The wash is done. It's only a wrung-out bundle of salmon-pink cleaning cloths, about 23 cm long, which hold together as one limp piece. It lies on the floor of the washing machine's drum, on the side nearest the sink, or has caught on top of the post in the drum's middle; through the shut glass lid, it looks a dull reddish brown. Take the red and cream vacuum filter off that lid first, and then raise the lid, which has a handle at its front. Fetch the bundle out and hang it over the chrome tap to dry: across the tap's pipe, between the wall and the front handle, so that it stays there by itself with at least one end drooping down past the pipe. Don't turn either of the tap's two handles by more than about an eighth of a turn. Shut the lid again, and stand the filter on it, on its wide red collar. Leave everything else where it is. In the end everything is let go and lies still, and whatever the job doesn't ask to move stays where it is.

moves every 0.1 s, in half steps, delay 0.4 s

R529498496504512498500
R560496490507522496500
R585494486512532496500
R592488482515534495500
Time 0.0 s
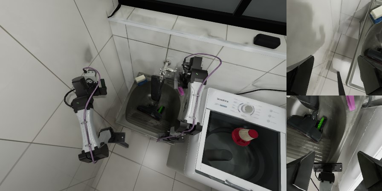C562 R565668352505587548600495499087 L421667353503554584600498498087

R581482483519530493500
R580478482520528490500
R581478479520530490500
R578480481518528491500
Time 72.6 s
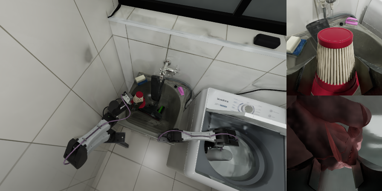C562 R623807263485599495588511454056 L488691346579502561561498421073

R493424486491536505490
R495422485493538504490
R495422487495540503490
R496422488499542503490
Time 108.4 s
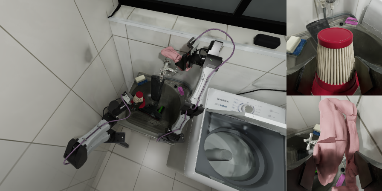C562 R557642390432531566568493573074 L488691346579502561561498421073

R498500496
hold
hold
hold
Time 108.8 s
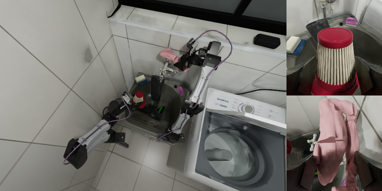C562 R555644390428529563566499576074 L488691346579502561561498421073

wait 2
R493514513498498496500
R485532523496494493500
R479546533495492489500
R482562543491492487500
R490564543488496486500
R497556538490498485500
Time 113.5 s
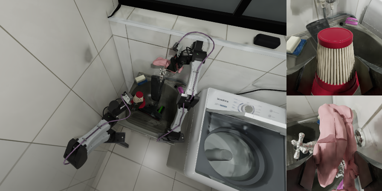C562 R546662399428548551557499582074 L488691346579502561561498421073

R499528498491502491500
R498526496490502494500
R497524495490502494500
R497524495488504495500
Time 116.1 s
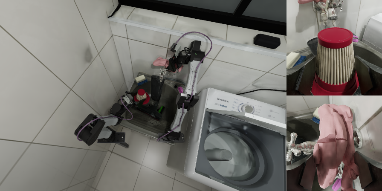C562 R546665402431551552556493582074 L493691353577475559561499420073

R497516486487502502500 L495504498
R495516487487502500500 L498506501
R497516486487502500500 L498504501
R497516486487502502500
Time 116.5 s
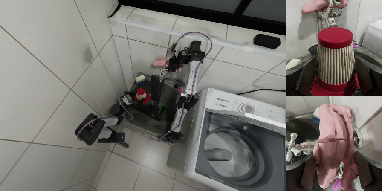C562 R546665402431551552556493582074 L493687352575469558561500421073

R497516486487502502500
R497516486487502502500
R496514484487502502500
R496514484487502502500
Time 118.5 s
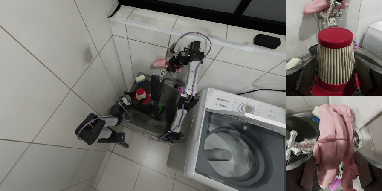C562 R546665401431551552554487584074 L492687352575468559561498421073

R515488521522500482500
R514486518517500489500
R513486516515502490500
R512484514514502493500
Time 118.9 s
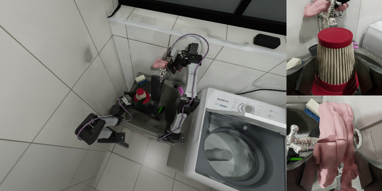C562 R545666400436554554547471584074 L492687352575469559561498421073

R513484512514502493500
R509482509512500494500
R508482507511500495500
R508482507510500497500
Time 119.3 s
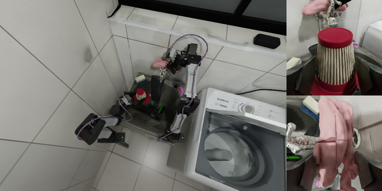C562 R546667401437555555545468583074 L492688352575469559561498421073

R505482506510500497500
R505482504508500498500
R502482504508500498500
R501484502507500501500
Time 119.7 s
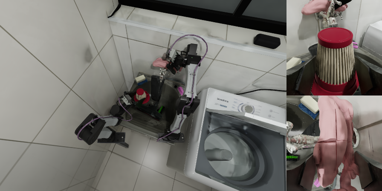C562 R546667402439555556544465583074 L492688352575469559561498421073

R498484501
R497486499
R496490497
R496496497
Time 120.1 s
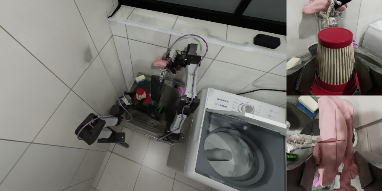C562 R547667402440555557544464582074 L492688352575469559561498421073

hold
hold
hold
hold
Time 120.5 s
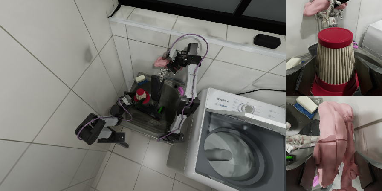C562 R547665403440554559544461581074 L492688352575469559561498421073

hold
hold
hold
hold
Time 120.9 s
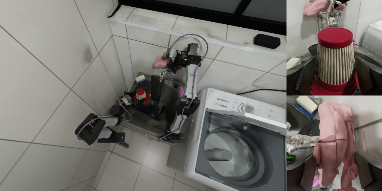C562 R547665403440554559544461581074 L492688352575469559561498421073

hold
hold
hold
hold
R500506500496502497500
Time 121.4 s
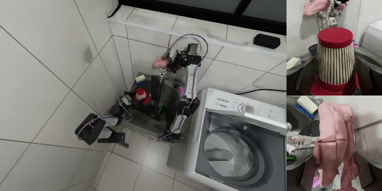C562 R547665402439554558544461581074 L492688352575469559561498421073

R502510499495504494500
R503514501494504492500
R504520500493506490500
R504524500491508487500
R504528498491508487500
R502524499492508488500
R504522498491506491500
R504520500492506493500
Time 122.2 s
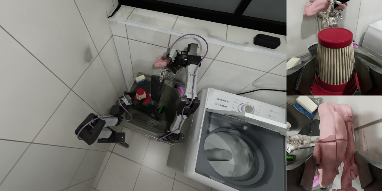C562 R547665403440555559544461581074 L492688352575469559561498421073

R504520500490506494500
R504520500490506494500
R504520500490506494500
R504518498493504495500
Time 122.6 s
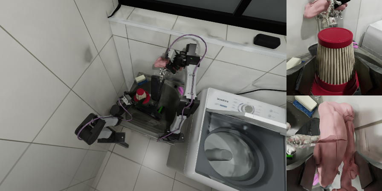C562 R547666402442556559544460581074 L492688352575469559561498421073

R504516498492504497500
R501514497493502499500
R501514497494502501500
R501512497
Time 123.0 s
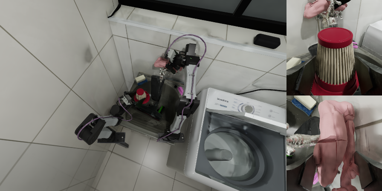C562 R547666403444558560544460580074 L492688352575469559561498421073

R499512498
R499510498
R499510498
R499510498
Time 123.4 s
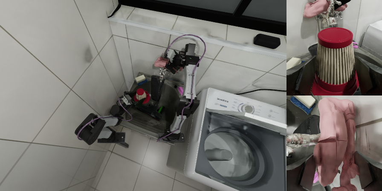C562 R547667403446559560545460580074 L492688352575469559561498421073

R500510500
R500508500
R500508500
R500508500
R500508500
R500508500
R500508500
R500508500
R500506500
R500506500
R500506500
R500506500
R500504500
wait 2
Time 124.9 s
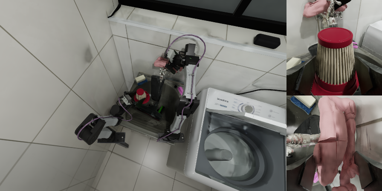C562 R547667403446559560545460580074 L492688352575469559561498421073

hold
hold
hold
hold
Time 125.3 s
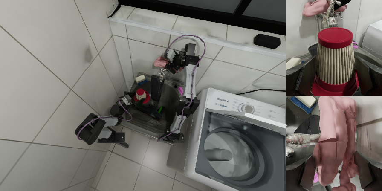C562 R547668403446559560545460580074 L492688352575469559561498421073

hold
hold
hold
hold
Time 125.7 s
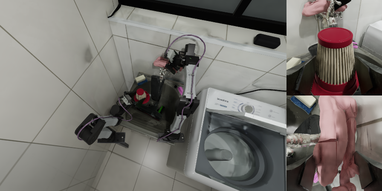C562 R547668403446559559545461580074 L492688352575469559561498421073

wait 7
R496500497496496505500
R495502494491496509500
R492500493487494514500
R487502488485492514500
R488502486483492515500
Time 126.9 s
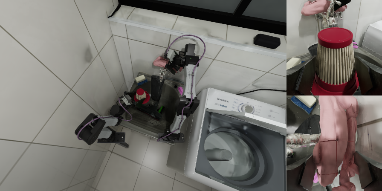C562 R547668403446560559545461581074 L492688352575469559561498421073

R486504482481492516500
R483506480480490517500
R479506477480490517500
R479508477483490515500
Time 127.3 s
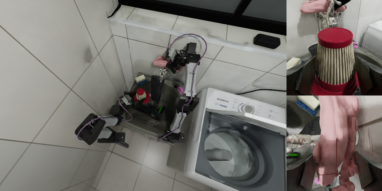C562 R547668403441559555546468583074 L492688352575469559561498421073

R479508477488492511500
R477508478488492508500
R478508482489492505500
R478508482491494505500
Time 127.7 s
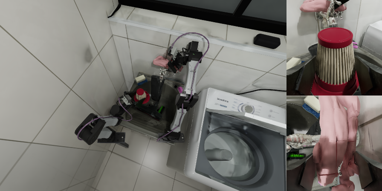C562 R548668403436558551547476585074 L492688352575469559561498421073

R478508484491494505500
R478508484493494504500
R478506484493494504500
R478506484493494504500
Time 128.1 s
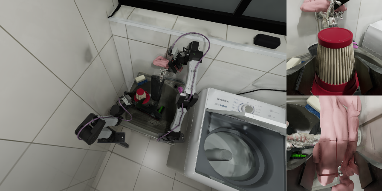C562 R548668402435558549546479586074 L492688352575469559561498421073

R480500488497494504500
R484494490501494502500
R485488492505494502500
R487482496511496499500
R486478498514496497500
R483472502518496495500
R479470504518496495500
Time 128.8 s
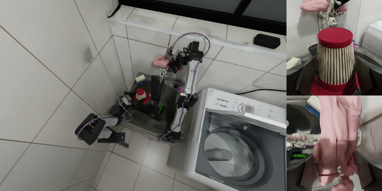C562 R548669402435558549546479586074 L492688352575469559561498421073

R474468506520496494500
R472468507518496495500
R473468505515496495500
R473470505513496495500
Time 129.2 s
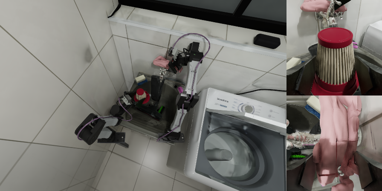C562 R548669402435557550546478586074 L492688352575469559561498421073

R475470504514496497500
R475470504514496497500
R475470504514496497500
R475470504514494497500
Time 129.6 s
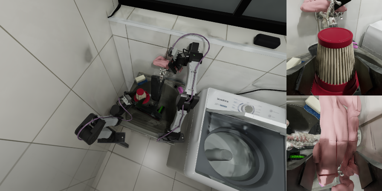C562 R548669402435556551547476585074 L492688352575469559561498421073

R475470504513494495500
R475470504514494497500
R475470504514494497500
R475470504513494495500
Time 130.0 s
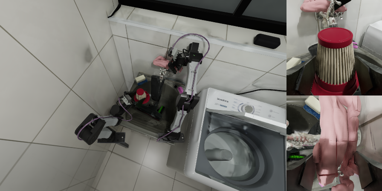C562 R548669402435556552547476585074 L492688352575469559561498421073

R475470504513494495500
R475470504514494497500
R475468504514494497500
R475470504513494495500
R479468504513494495500
R484464504513494495500
R488462504514494497500
R496460505514496497500
R496462505514496497500
R496462505516496496500
R496464505516496496500
R496464505518496495500
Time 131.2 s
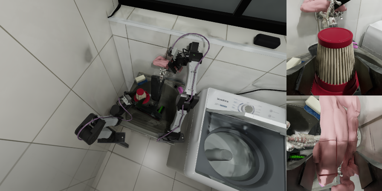C562 R547668402435556551547476585074 L492688352575469559561498421073

R496464505518496495500
R496464505518496495500
R495464503516496496500
R495466503516496496500
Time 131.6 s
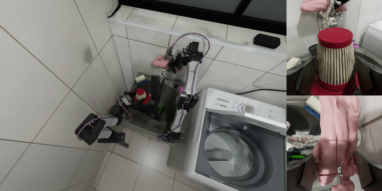C562 R547668402435557551546477585074 L492688352575469559561498421073

R495468503514496497500
R496474502513498498500
R498476501511498499500
R500480500508500498500
R500480500508500498500
R501482502508500498500
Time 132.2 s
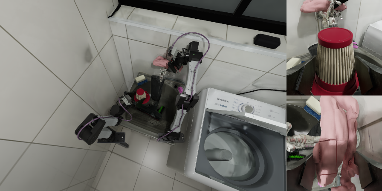C562 R547667402435556551545474586074 L492688352575469559561498421073

R501484502506500499500
R501490502
hold
R501504502
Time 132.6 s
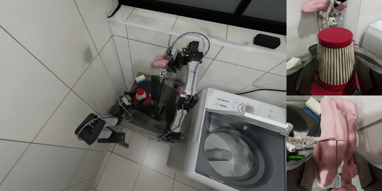C562 R547666402435555552544473585074 L492688352575469559561498421073

R501506502
R501506502
R501506502
R501506502
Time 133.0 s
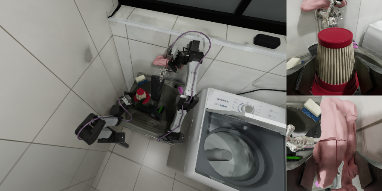C562 R546663402435554553544470584074 L492688352575469559561498421073

R501504502
R501504502
R501504502
R501506502
R500508500
R500508500
R500508500
R500502496492506511500
R498494492486512521500
R496488488481518532500
R495482487478524540500
R500478482474526545500
R501464479475528544500
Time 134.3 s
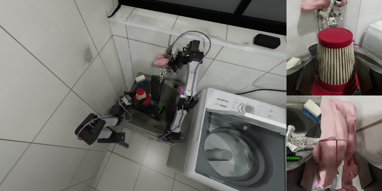C562 R546662402434553554545470584074 L492688352575469559561498421073

R498458479473526543500
R495462478468524543500
R495468478465522542500
R498470479463522541500
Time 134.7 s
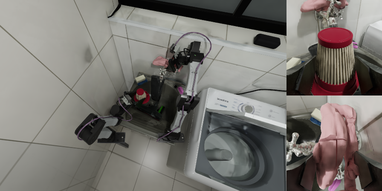C562 R545663401431548554556489582074 L492688352575469559561498421073

R498472479460522541500
R498480479456520542500
R496492479452520542500
R497502481447520545500
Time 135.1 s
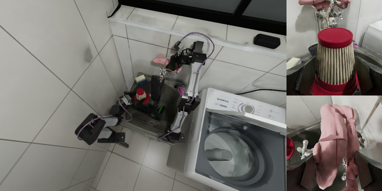C562 R545660399428542556565511575074 L492688352575469559561498421073

R499506485448518542500
R500506487450518539500
R502512490461512529500
R504514494471510522500
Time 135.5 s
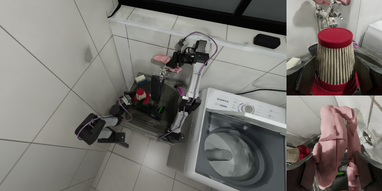C562 R544655396427538557568531567074 L492688352575469559561498421073

R505516497479506515500
R506518499481506512500
R508516498484504508500
R507516501486504507500
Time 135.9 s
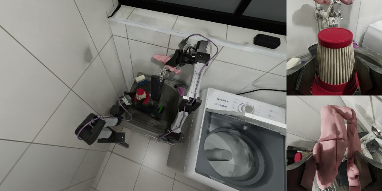C562 R543653394425536556566549557074 L492688352575469559561498421073

R507516501488502506500
R504514500489502505500
R502512499493500504500
R500508500
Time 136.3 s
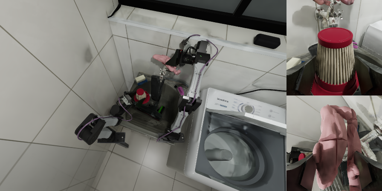C562 R543654394425536555565554553074 L492688352575469559561498421073

R500506500
R501506502
R501506502
R501506502
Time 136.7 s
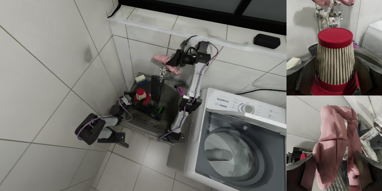C562 R544655394424536555564557551074 L492688352575469559561498421073

R502506504
R502506504
R502506504
R502506504
